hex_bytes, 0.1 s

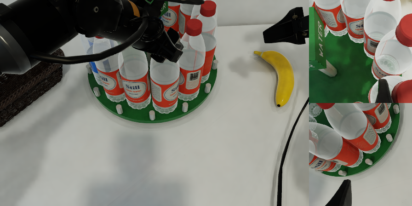R 231 336 359, -53 73 43, 83 34 44, 100. L 9 335 346, 49 75 45, 66 1 -75, 46. Camera 587, -3 84 54, 100 4 0

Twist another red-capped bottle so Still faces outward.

8008008008008008000007E68087E68137FC7FF8F4
